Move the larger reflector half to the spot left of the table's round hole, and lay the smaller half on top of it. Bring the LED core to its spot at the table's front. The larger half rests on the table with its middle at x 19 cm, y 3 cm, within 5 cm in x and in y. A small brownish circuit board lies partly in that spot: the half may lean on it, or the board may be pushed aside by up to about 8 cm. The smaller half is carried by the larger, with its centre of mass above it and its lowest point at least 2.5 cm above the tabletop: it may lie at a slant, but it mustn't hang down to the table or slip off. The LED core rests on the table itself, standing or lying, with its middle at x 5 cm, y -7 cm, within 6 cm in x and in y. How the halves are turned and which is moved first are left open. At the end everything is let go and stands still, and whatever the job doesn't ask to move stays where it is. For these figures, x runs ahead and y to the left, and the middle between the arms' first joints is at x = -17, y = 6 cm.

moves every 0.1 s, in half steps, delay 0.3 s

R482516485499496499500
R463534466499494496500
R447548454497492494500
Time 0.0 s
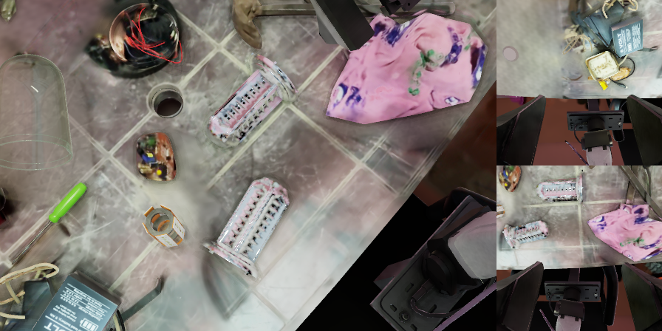C575 R522612319465588532571503570087 L428614222469589532571499570087

R462528465
R466518472507500501500
R463520469507500501500
R452532455506496500500
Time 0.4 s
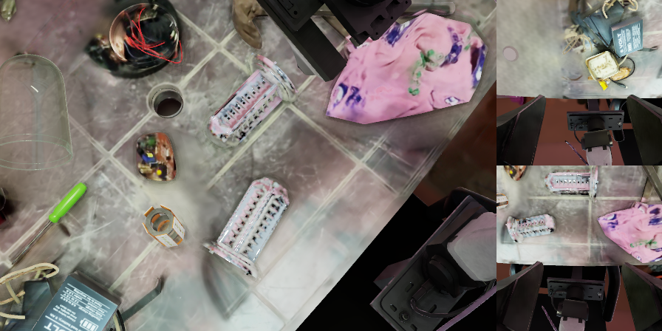C575 R516619313467591525566503575087 L428614222469589532571499570087

R463522469
R463522472504502501500
R459524471504502501500
R449538458503498500500
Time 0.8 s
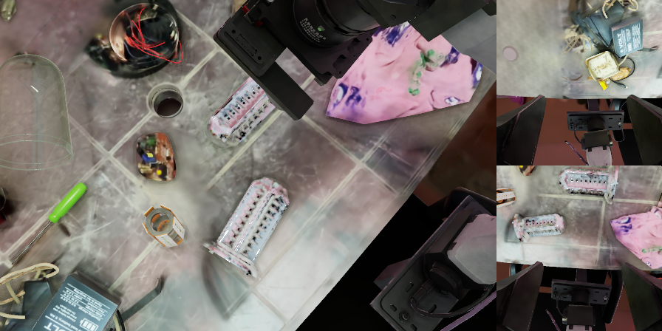C575 R509625307467592523562502579087 L428614222469589532571499570087

R463528469
R462532473501502499500
R455536472503500497500
R443550461500496494500
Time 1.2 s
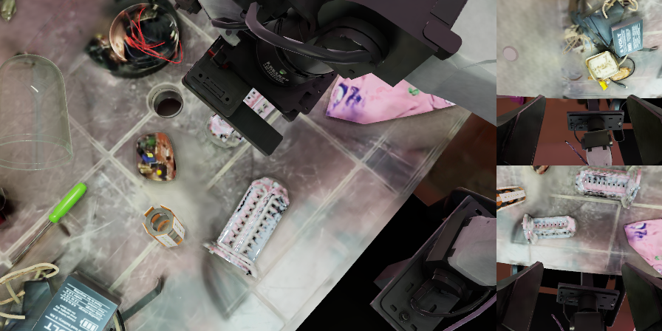C575 R503630300467592521558502581087 L428614222469589532571499570087

R457542472
R459540473500500497500
R455540469501500499500
R445550457501496496500
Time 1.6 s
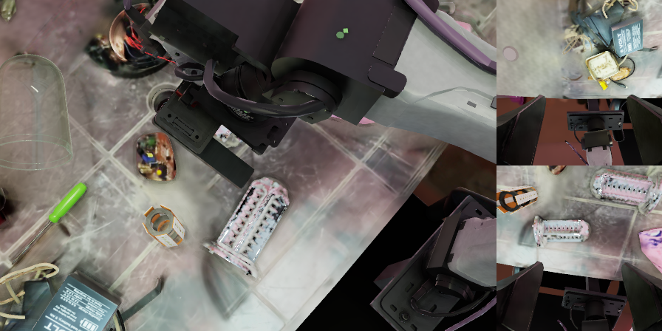C575 R495636294468593519554501584087 L428614222469589532571499570087

R457542469
R459542471501500496500
R457542469500500497500
R450548459499496496500
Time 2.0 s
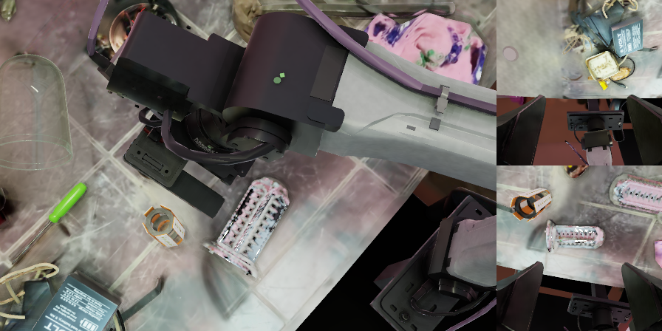C575 R488642288469594517551501586087 L428614222469589532571499570087

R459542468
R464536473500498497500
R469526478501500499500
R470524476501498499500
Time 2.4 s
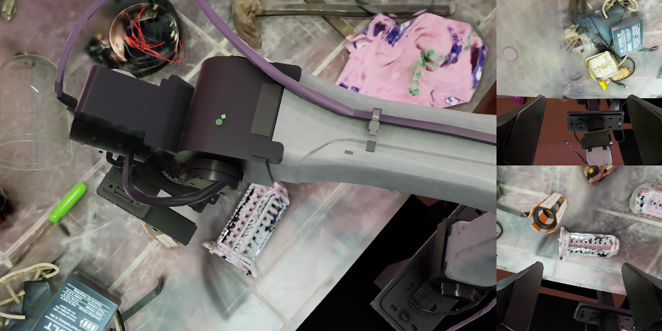C575 R481649282471594514547501588087 L428614222469589532571499570087

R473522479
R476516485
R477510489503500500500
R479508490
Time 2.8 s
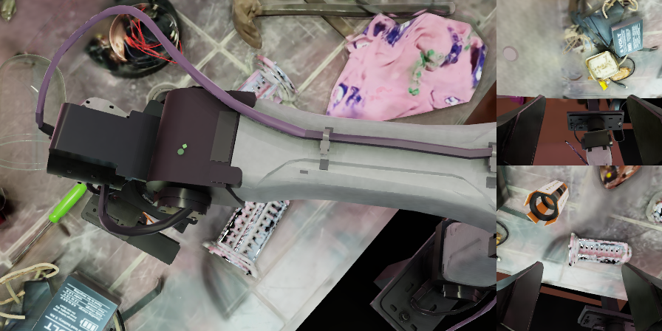C575 R477654278472595513545501589087 L428614222469589532571499570087

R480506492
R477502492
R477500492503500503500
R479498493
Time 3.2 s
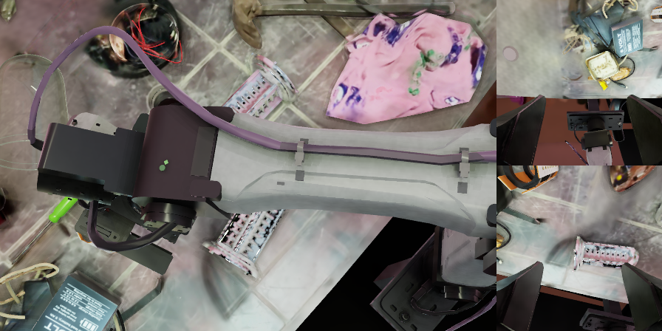C575 R475657276473596512544501590087 L428614222469589532571499570087

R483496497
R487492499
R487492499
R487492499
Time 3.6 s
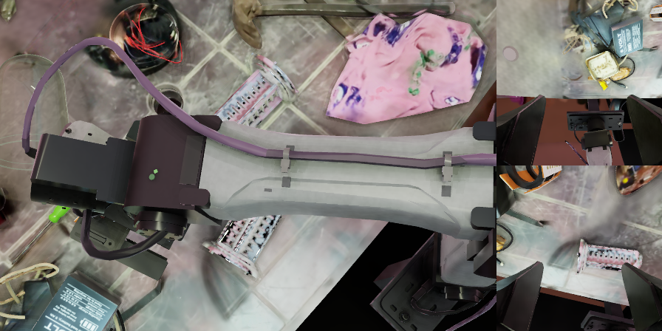C575 R474658274474596511543501590087 L428614222469589532571499570087

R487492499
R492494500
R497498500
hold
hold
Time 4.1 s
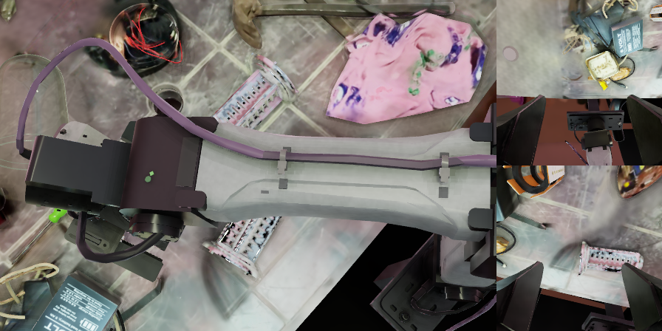C575 R472658274472595512543501590087 L428614222469589532571499570087

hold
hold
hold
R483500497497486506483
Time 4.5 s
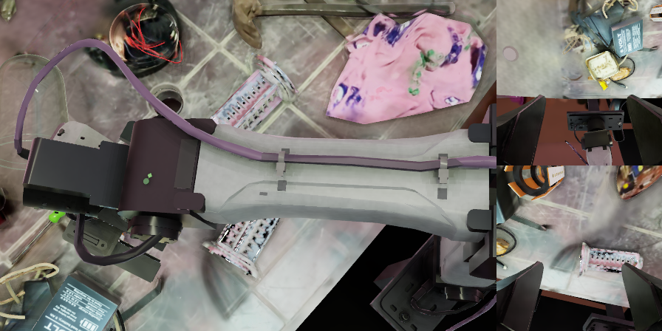C575 R472657274472595513544501590087 L428614222469589532571499570087

R465502496497472511483
R448504493497458520490
R438504492497448525500
R435502492497444528500
R436506491497442528500
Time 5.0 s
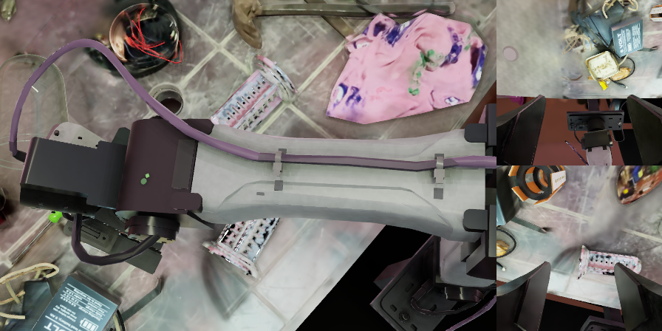C575 R470658275470595512540501592071 L428614222469589532571499570087

R438516489500442528500
R441522492503444528500
R445532493504446530500
R446536495504446532500
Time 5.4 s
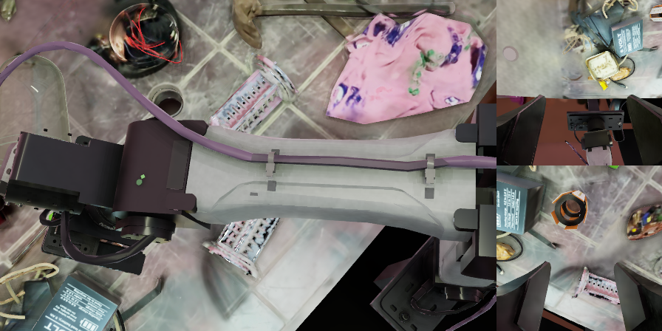C575 R460657273456590504517504599070 L428614222469589532571499570087

R455544497503458525500
R462544499502470518500
R469540497500480514500
R479534499499484510500
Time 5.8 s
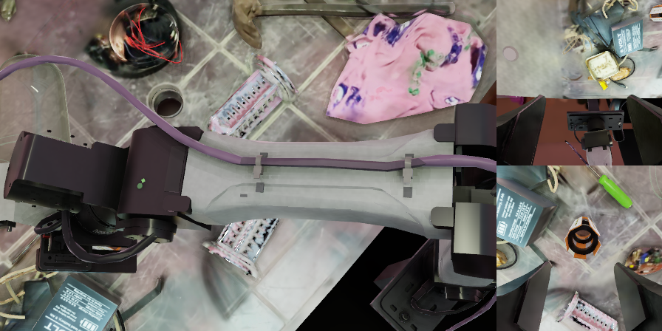C575 R453661272446584495494502600070 L428614222469589532571499570087

R486530497497488509500
R489526497497490506500
R496528499497490506500
R499530499497490503500
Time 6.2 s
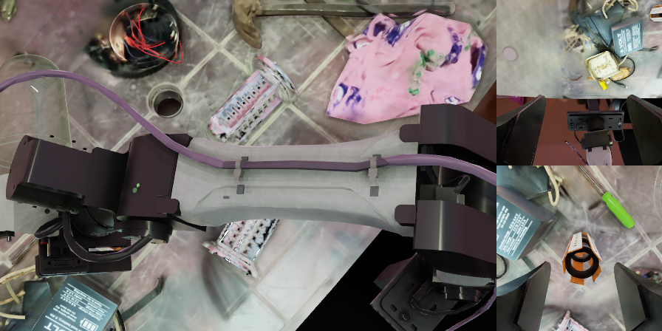C575 R449666272442581493487500599070 L428614222469589532571499570087

R503532497497492503500
R503532497497492503500
R504526499497492503500
R503520497497492503500
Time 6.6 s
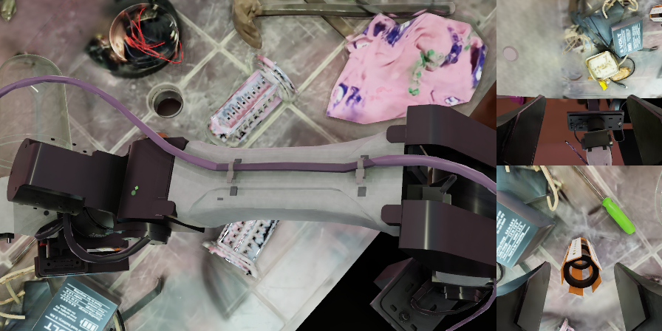C575 R448668272441580492486499599070 L428614222469589532571499570087

R501516499497492503500
R503516497496492501500
R506516497496492501500
R506516497496492501500
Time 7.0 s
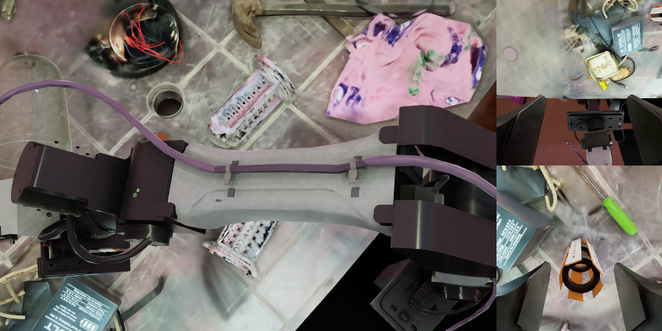C575 R448670272440580492486499599070 L428614222469589532571499570087

R504512499497494500500
R501506501
hold
hold
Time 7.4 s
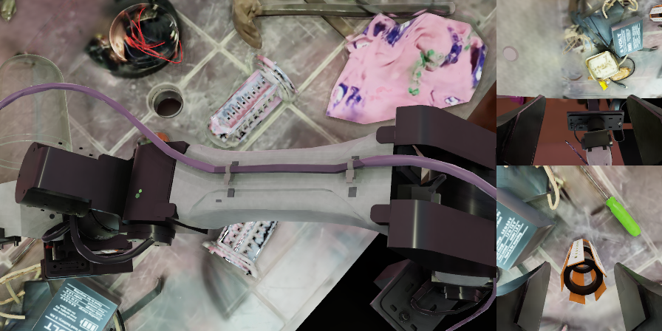C575 R448671272441580490484500599070 L428614222469589532571499570087

hold
hold
hold
R501500501500500500460
